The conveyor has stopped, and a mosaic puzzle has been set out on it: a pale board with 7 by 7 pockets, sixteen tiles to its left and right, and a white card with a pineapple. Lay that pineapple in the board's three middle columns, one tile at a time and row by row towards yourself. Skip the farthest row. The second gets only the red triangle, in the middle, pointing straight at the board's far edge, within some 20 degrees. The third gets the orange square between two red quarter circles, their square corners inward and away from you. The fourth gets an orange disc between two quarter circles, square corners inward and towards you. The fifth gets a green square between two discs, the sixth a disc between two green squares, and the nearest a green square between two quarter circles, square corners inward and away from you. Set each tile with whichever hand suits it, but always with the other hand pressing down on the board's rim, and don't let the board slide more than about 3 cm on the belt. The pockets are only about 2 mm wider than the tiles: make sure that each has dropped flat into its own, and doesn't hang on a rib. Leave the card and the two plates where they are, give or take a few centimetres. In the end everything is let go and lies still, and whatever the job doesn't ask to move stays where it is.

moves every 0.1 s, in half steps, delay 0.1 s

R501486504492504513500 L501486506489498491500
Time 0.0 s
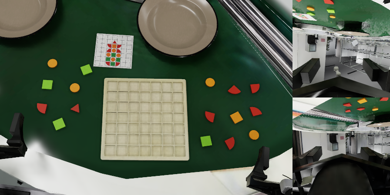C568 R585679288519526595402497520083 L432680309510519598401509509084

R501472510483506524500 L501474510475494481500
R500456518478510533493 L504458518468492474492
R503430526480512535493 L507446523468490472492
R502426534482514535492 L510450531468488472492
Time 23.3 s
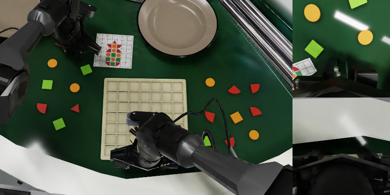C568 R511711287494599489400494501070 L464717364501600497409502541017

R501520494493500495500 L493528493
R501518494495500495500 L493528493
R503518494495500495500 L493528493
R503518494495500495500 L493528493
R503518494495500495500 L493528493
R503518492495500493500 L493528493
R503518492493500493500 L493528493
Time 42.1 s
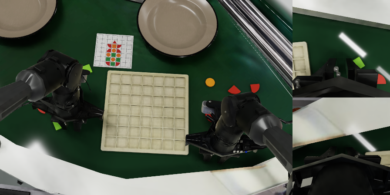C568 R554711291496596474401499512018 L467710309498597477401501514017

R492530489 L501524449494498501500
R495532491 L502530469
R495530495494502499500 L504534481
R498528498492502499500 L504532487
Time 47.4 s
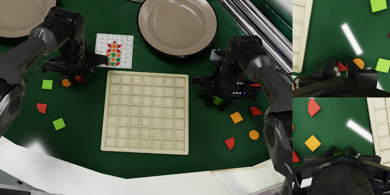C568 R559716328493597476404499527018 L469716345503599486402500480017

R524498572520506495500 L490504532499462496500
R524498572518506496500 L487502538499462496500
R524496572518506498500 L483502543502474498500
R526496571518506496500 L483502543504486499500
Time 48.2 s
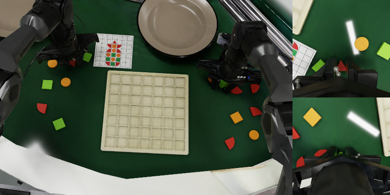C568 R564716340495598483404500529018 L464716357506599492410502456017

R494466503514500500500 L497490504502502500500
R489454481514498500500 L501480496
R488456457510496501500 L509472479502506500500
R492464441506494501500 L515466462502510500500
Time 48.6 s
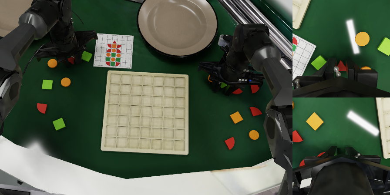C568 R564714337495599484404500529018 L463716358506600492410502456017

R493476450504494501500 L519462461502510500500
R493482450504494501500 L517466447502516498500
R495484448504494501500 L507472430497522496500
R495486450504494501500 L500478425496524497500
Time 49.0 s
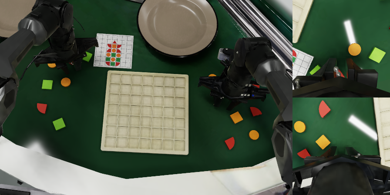C568 R563711325496598481403501525018 L464714350503599490408499461017

R495490446503494504500 L498480424494526497500
R494494442503492504500 L501484419493528495500
R493496444503494504500 L502486423493526495500
R492500443501494504500 L501490419493526495500
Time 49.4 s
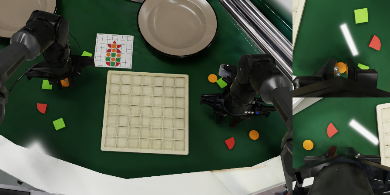C568 R563710313496597477402501521018 L461712338501599486404498473017

R492504441501494504500 L503492415493528495500
R492506443500492502500 L503496419491526495500
R494508440498492502500 L503498417491528493500
R494510438498492502500 L501502413489528493500
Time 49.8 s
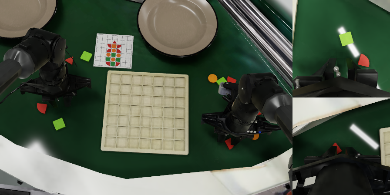C568 R563711301496597475401500517018 L459711325500598482401497487017

R494510440496492503500 L501504415489528493500
R493516463 L501506413487528496500
R494520483 L500508409487532496500
R494522497 L501510413485530496500
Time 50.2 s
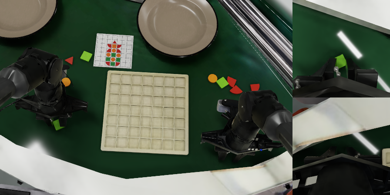C568 R563712291497596471401500513018 L457712312498598478400498503017

R494522503 L502516437489520495500
R495524505 L505524461492510497500
R497522508 L507526477494504497500
R499520508498502500500 L508524485494502497500
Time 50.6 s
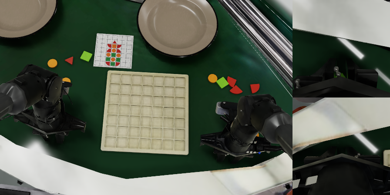C568 R563714291496596473401500513018 L456714304496597477401499513017

R501514524 L509520489490502499500
R501510540 L507518491488500502500
R503506554 L509512507488500502500
R506506560 L511510523490500499500
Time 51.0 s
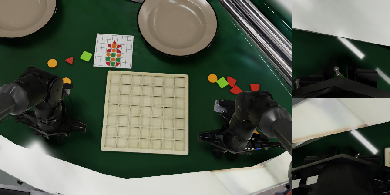C568 R563716294496596472401500512018 L456716304496597476401499513017

R508506557 L513510537492500499500
R508504557 L511510541494500499500
R510504557502502500500 L510508543
R512504559 L508508543
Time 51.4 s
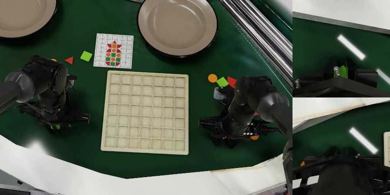C568 R563716302495596471401499513018 L458716310497597475401500513017

R512504559 L508508543
R512504561 L508508541
R514502561504502499500 L508508541
R514500561 L506506542496502501500
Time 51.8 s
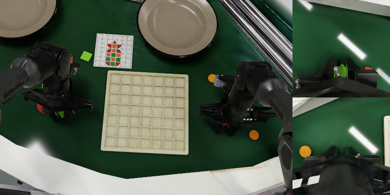C568 R564716311495596471401499513018 L460716318497597474401501513017

R512500543 L503508526
R510502527 L503508524
R506500513 L503508524
R506500513 L503506526
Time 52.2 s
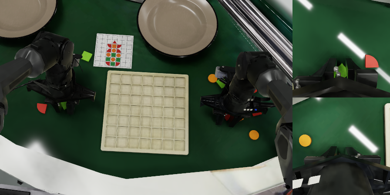C568 R564716316495596471401499513018 L461716324497597474401501513017

R506500513 L502506516
R506500513 L502506512498500498500
R506500511 L502506512
R506500513 L502504516500502498500
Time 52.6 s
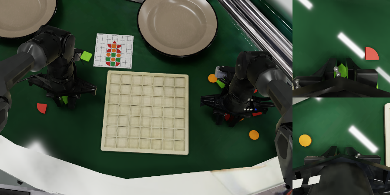C568 R564716316495596471401499513018 L461716327497597475401501513017

R506500511 L502504516
R505500509 L504502516502502500500
R505500509 L504502514
R505502509 L503502508
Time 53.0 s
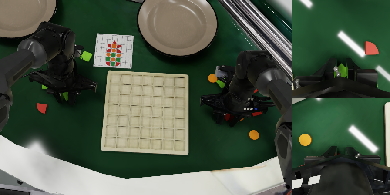C568 R565716316495596471401499513018 L461716330497597476401501514017

R505500509 L503502504
R505500509 L504502501
R505500509 L504502499
R505500509 L504502499
R505502509 L502502500
R503500508 L502502500
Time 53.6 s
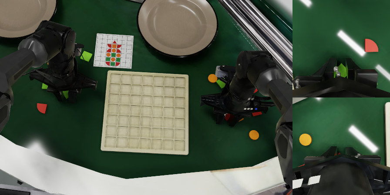C568 R565716316495596471401499513018 L461716331497597477401500514017

R501500506 L504502499
R501502506 L504502499
R501500506 L502502498
R501500506 L502502498
R501500506 L504502497
R501500506 L504504497
R501502506 L502502498
R501500506 L502502498
R501500506 L504504497
R501502504 L502502498
L502502498
L504502497
R503502510502504500500 L501504504498494498500
R504502514502508500500 L499506510498490498500
R510502529502518500500 L497504525500476498500
R515500540502526500500 L495504535502466498500
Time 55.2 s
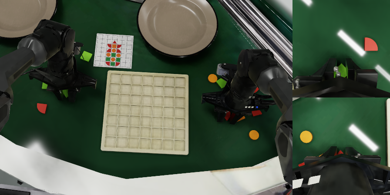C568 R566716318495596473401499515018 L461716332498597477401500511017

R518500546504532499500 L493504541504460497500
R518500544506536499500 L496504543506458497500
R516500544506528499500 L496504545504464497500
R516500546508520499500 L496502547502470498500
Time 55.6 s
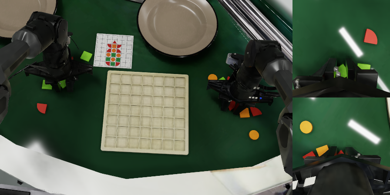C568 R569716326492597476404500529018 L459716339501598481400500491017

R517500548510512499500 L496502547506482497500
R517498550510508499500 L498502543510490499500
R517496552510504499500 L496502543510496499500
R519498552512504496500 L496502547512498500500
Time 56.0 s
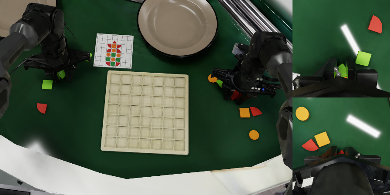C568 R572716333491598481406499535018 L458716346503599484402500481017

R519498550514502496500 L493500551510498501500
R519496550515502494500 L493500551510500501500
R515496538514502496500 L491498552510500501500
R510496527510502497500 L490498550510500501500
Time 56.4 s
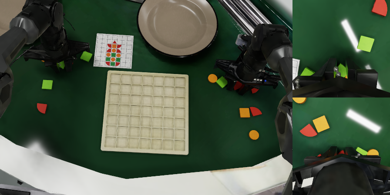C568 R574716340493599485407499535018 L457716354503599490402501480017

R504486514510502499500 L493500535508500499500
R501476504510502499500 L497500523
R492466483508500499500 L501490508
R483456462506496499500 L502480500506502499500
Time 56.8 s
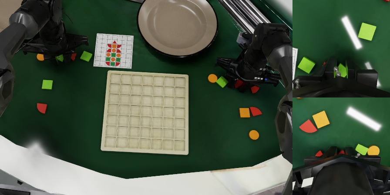C568 R575716341494599488407499536018 L456716359502600493402501479017

R482458440502492500500 L506472483504504499500
R484466427498488500500 L510466468504506499500
R486476425498486500500 L511460462502508498500
R488482423496484503500 L509464446500512498500
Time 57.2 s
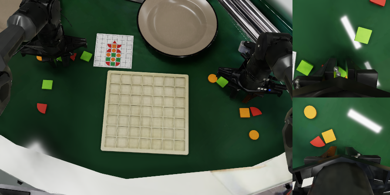C568 R574712331494599485406500534018 L455715356501600493402500480017

R489488421496484503500 L503472431496514497500
R490490423496484503500 L498478426494516497500
R487496419496484503500 L498482426494516497500
R487500417494484503500 L500486423494518497500
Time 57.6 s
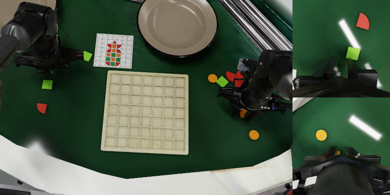C568 R574711317495598481404500527018 L453712345500599489401499485017

R489502419494484503500 L502488423494516497500
R489506417492482503500 L502492421493518495500
R489510415490482503500 L499494419491518495500
R489512415488484504500 L500496421491516495500
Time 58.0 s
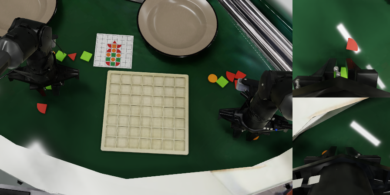C568 R573711304495597477402500520018 L451711332499599485400498493017

R490516441492488503500 L501500417489516495500
R491520465496492503500 L501504413487518496500
R491520481 L501506417487518496500
R492520487 L499508415487518496500
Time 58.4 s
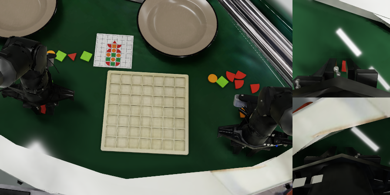C568 R573713296496597474401499515018 L449711319498598481400498502017

R492518489 L498510411485518496500
R492518489 L499512415485518496500
R493518491492498501500 L502518439490512497500
R493518495490498501500 L507524461492506497500
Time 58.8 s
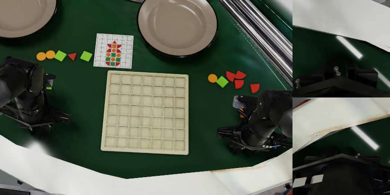C568 R573715296496597476401499515018 L447712307496597476401499511017

R495512511492498501500 L509526479494504497500
R498506529 L508524487494502497500
R499504540 L509522491490502497500
R500504542 L507520491488502500500
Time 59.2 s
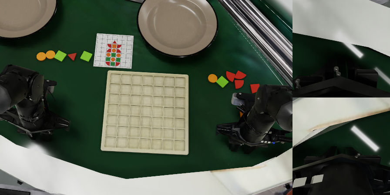C568 R573716299496596474401499514018 L447715305497597478401499513017

R502504542 L509514507488500500500
R504504542 L511508523490500499500
R506504542498498500500 L513508537492500499500
R506504544 L514508543
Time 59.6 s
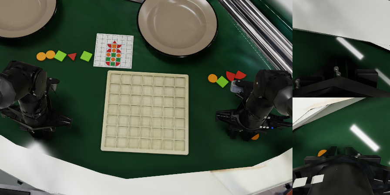C568 R573716307495596474401499514018 L448716308496597475401499514017

R506502546 L512508543
R506500546 L509508541
R504500528 L509508541496500499500
R501502510 L508508541
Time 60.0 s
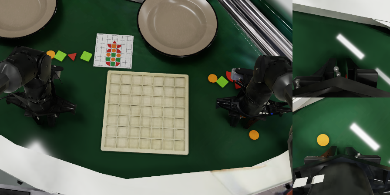C568 R574716315496596474401499514018 L450716316497597475401500513017

L508506541
L508506543
L505506526494502499500
L505506522494502499500
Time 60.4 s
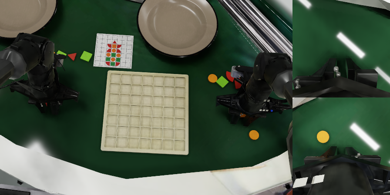C568 R574716316496596474401499513018 L451716324497597476401501513017

L505506522
L505506524
L504506514
L503506510
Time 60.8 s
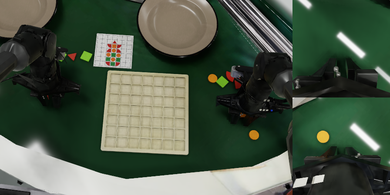C568 R574716316496596474401499513018 L452716328498597475401501513017

L503504510498502500500
L504504514
L504504516500500500500
L504502516
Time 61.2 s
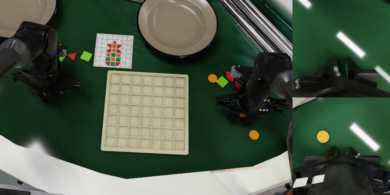C568 R574716316496596474401499513018 L452716330497597476401501513017

L504502512500500498500
L503502506
L502504502
L502502502
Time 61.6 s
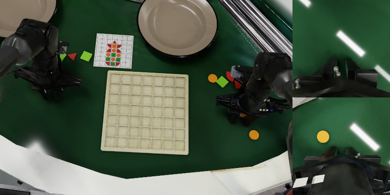C568 R574716316496596474401499513018 L452716332497597477401500513017

hold
L502504500
L504504499
L504502499
L502502500
L502504500
L504502499
L504502499
L502504500
L502502500
R503500504500504500500 L501504506498496498500
R505500509500510502500 L499506510498490498500
R513500524500522502500 L495504525500474498500
R519500538502534500500 L493504537504460497500
R525498553506542499500 L492504543502452498500
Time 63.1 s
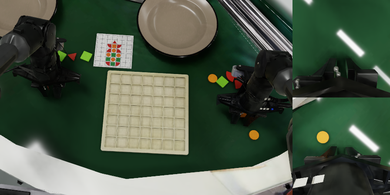C568 R575716317493595471402498517018 L451716335499597478400500506017

R529498563510544497500 L492504547501448496500
R500500500500500500500 L500500500500500500500
R500500500500500500500 L500500500500500500500
R492500487502492502500 L503500496
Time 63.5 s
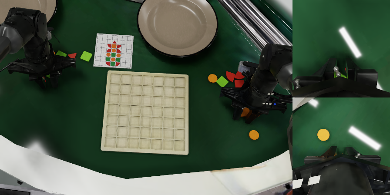C568 R576716319491595469403499526018 L449716341502598481401500488017

R494500487 L503500496
R494500489 L503500496
R494492487500498500500 L503492496500500498500
R494484487502498500500 L505484495
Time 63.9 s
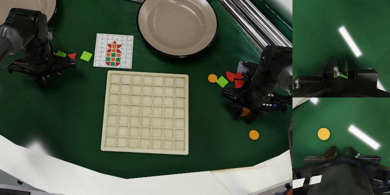C568 R576716319491595470403498524018 L449716341502598481401500489017

R494478489504498499500 L505480495502500498500
R495474493506498499500 L505474495504500497500
R494470501508498499500 L503472494
R495468505510500499500 L503476494504500497500
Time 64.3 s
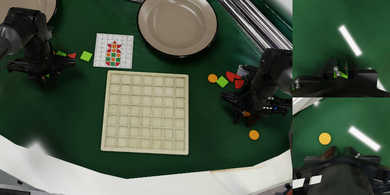C568 R576715316491595469403499524018 L449714342502598483401500488017

R495472507510500501500 L503482492
R497476504508500501500 L505486491
R495480507508500499500 L505490493
R495480507508500499500 L505490495
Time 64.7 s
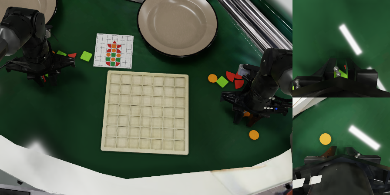C568 R576714316491595470403499524018 L449713341503599484401501488017

R495480509508500501500 L505490495
R495480509508500501500 L503490496
R495480509508500499500 L505490495
R495480509508500499500 L505490495
R495480509508500501500 L505490495
R495480509508500501500 L505490495
R495480509508500499500 L503490496
R495480509508500499500 L503492496
R495480509508500501500 L503496496
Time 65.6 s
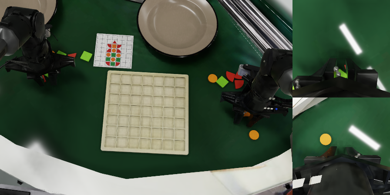C568 R576714316492595470403499523018 L449712341503599485401501488017

R495480509508500501500 L503498496
R495480509508500501500 L503498496
R493480509508500499500 L503498494
R493480509508500499500 L503496496
R495480509508500501500 L503498496
R495480509508500501500 L503498496
R495480509508500501500 L503498496
R495480509508500499500 L503498496
R495480509508500499500 L503498496
R494480499508498499500 L501498496
R495478491506500499500 L501498496
R495478491506500499500 L502498498
R496470501512500498500
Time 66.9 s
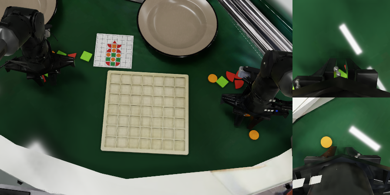C568 R576714314492595469403499523018 L449712341503599485401501488017

R497464506514500498500
R497462508516500500500
R495464511514500500500
R495472509512500500500
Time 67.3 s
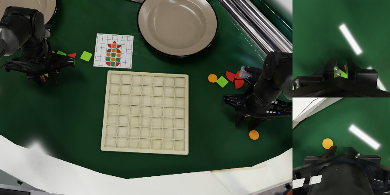C568 R576711313492596472403499523018 L449712341503599484401501488017

R495480509510500499500
R495482509508500499500
R495484509508500499500
R495484511508500501500
